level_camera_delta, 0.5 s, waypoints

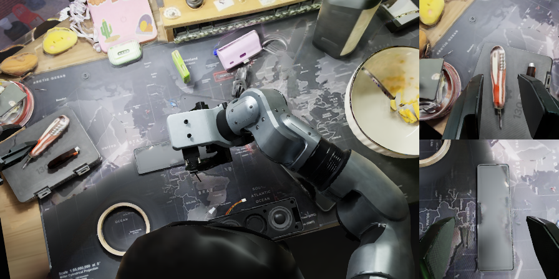R -38 661 114, -63 76 -16, -21 3 98, 63. L -292 629 123, 49 69 53, 73 0 -68, 31. Camera 727, 0 98 19, 100 0 0

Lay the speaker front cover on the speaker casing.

R493502502502499500501 L499500500500499499501
